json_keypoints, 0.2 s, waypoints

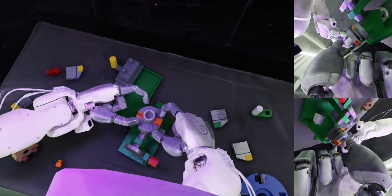R 389 20 171, 21 69 -69, -95 30 1, 29, tips -45 -74 199, -41 -109 199, -21 -75 99, -2 -79 92, 15 -87 82. L 401 76 185, -19 -95 -27, 98 -20 0, 46, tips -51 70 199, -49 126 200, -20 75 102, 0 77 96, 19 83 84. Camera 187 3 796, 38 9 -92, 24 -97 0
{"right": {"points": [363.8, -62.1, 254.6, 412.5, 13.1, 171.0, 365.4, 27.8, 171.4], "thumb": [-44.9, -74.0, 199.3], "index": [-40.8, -109.3, 198.8], "middle": [-21.0, -75.3, 98.9], "ring": [-2.2, -78.8, 92.5], "little": [14.8, -87.0, 81.6]}, "left": {"points": [423.1, 189.3, 217.0, 432.8, 69.4, 185.2, 368.3, 82.3, 185.2], "thumb": [-50.6, 70.3, 199.4], "index": [-49.1, 125.9, 200.4], "middle": [-19.7, 74.7, 102.0], "ring": [0.4, 76.6, 95.6], "little": [18.7, 83.1, 84.4]}}

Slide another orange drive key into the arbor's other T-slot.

{"right": {"points": [361.8, -67.3, 254.9, 411.9, 6.6, 170.6, 362.7, 22.3, 171.0], "thumb": [-44.5, -74.9, 199.0], "index": [-40.6, -108.7, 198.6], "little": [14.7, -87.1, 81.6]}, "left": {"points": [423.2, 189.3, 217.0, 433.6, 69.2, 185.2, 367.5, 82.4, 185.2], "thumb": [-50.5, 70.7, 199.4], "index": [-48.7, 125.0, 200.3], "middle": [-19.8, 74.8, 101.9], "ring": [0.3, 76.7, 95.5]}}
